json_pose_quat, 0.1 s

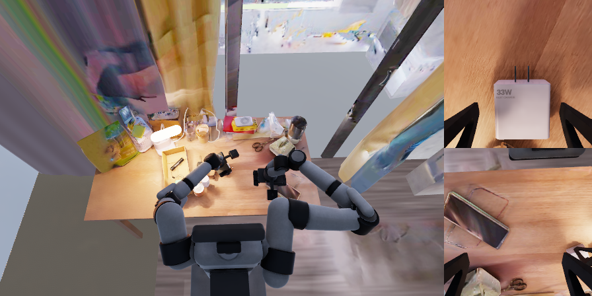R 305 -189 233, -2 0 -100, 4 100 0, 89. L 491 -6 33, 13 -33 -94, -92 -39 0, 77. Camera -153 10 1344, 51 0 -86, -3 -100 -2
{"right": {"position": [0.305, -0.189, 0.233], "rotation": [0.011, -0.021, -1.000, 0.002], "gripper": 0.089}, "left": {"position": [0.491, -0.006, 0.033], "rotation": [0.100, 0.820, -0.545, 0.148], "gripper": 0.077}}

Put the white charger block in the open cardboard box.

{"left": {"position": [0.489, -0.007, 0.026], "rotation": [0.101, 0.823, -0.540, 0.145], "gripper": 0.078}}
